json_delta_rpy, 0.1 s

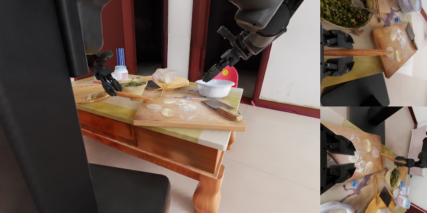R 347 -405 178, 1 71 -70, 100 0 0, 25. L 367 64 65, -17 -61 -77, -96 27 -1, 25. Camera -467 -354 363, 90 18 -39, 20 -98 0

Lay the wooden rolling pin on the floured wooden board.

{"right": {"grip": 0.30}, "left": {"position": {"x": -0.6, "y": -2.5, "z": 2.8}, "rotation": {"roll": 0.1, "pitch": -0.5, "yaw": -0.3}, "grip": 0.01}}
